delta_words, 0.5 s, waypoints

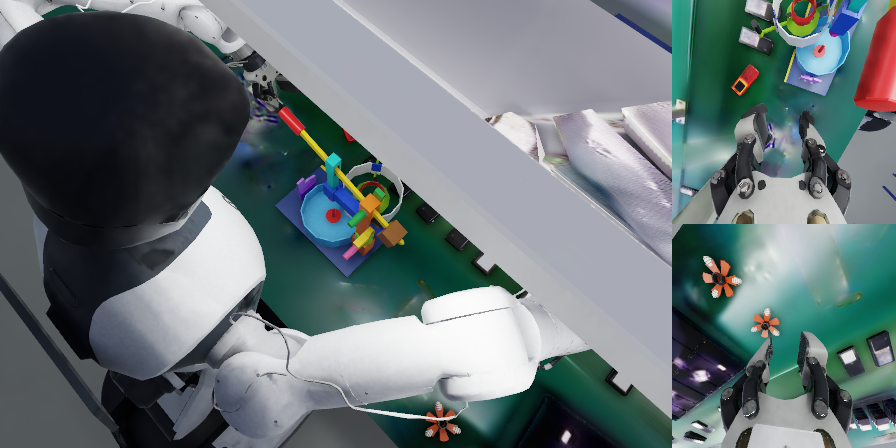R 301 985 96, -28 96 -6, -19 0 98, 36. L -110 846 609, 47 87 -18, -45 6 -89, 41. Camera 1131, 0 94 35, 100 0 0

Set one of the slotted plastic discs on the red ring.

R right 36 down 87 near 48 tipaway 3 ccw 19 tipright 9 close 1 L right 86 down 91 away 57 tipnear 4 ccw 5 tipright 6 open 1
